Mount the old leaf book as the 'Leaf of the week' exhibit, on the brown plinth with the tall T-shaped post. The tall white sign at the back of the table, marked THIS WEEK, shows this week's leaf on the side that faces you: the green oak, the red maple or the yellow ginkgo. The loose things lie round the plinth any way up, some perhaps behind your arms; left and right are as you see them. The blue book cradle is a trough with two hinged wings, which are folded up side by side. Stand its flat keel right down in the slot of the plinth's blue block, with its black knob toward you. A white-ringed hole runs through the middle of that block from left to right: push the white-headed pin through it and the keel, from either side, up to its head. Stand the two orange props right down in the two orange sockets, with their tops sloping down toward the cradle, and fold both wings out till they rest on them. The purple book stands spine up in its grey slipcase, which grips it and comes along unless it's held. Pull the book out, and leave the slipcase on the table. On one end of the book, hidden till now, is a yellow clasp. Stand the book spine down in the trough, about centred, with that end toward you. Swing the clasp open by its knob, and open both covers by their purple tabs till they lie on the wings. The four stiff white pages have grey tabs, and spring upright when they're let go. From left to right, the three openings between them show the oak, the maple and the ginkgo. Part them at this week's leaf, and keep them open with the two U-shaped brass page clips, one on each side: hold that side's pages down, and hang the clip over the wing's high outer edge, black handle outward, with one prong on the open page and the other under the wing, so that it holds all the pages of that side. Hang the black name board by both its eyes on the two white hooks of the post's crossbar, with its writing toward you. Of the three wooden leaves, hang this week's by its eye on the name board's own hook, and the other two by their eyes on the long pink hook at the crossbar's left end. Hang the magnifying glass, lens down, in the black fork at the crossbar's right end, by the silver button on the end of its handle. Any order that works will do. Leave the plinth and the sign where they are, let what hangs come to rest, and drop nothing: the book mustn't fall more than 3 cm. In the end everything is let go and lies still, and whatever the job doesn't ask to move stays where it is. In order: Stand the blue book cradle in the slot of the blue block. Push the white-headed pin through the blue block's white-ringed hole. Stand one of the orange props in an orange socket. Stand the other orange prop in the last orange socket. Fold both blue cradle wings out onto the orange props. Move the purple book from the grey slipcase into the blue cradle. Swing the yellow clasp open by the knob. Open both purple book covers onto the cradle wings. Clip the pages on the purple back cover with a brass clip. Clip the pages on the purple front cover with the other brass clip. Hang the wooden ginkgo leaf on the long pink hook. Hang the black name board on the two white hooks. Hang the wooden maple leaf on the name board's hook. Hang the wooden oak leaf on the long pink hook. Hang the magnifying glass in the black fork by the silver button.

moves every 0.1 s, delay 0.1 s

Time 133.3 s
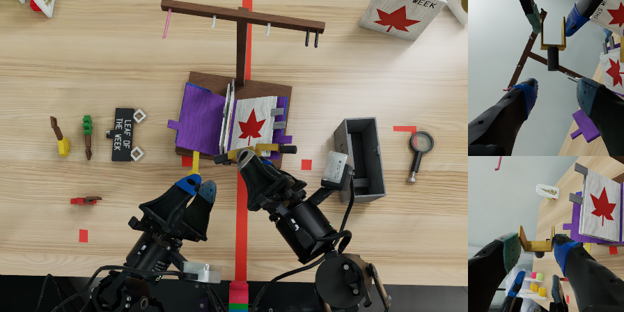C577 R503651285441521578543590508028e551637193 L490655278554478581542591496036e441635198

hold
L505497505
L510494511501500500500
L512491515
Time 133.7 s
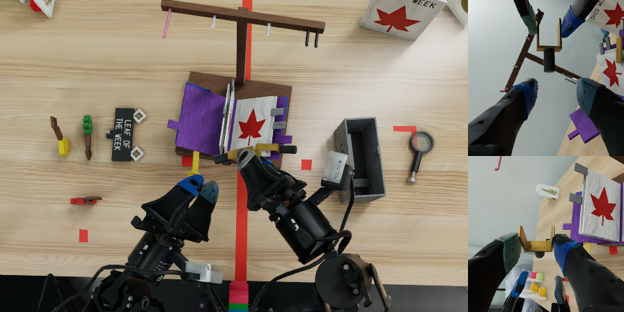C577 R503651285441521578543590508028e551637193 L492655279554480582541591495036e443636198

L512491518e519510505
L510492513e520508502
L505493511
L502496506
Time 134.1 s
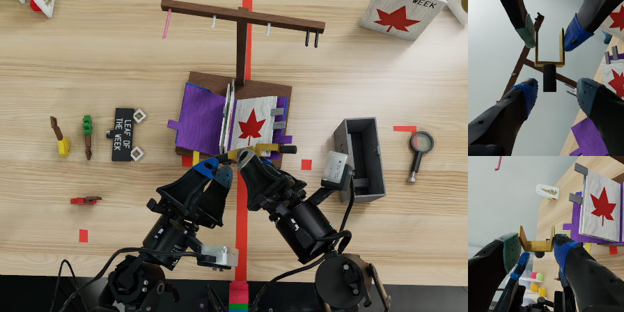C577 R503651285441521578543590508028e551637193 L496654283554480581542591495036e448639199

L501497503
L500498501
L500497501
L500497502
L500498501
L500498501
hold
L500499501501500499463
